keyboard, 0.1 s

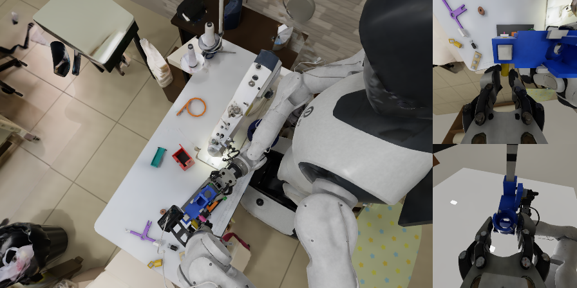R -29 750 4, -73 -30 -62, 65 0 -76, 52. L -59 722 -105, -14 98 14, 67 -1 74, 14. Camera 1017, 0 97 24, 100 0 0

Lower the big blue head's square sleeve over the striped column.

R> w1 x41 L> a2 w2 x14
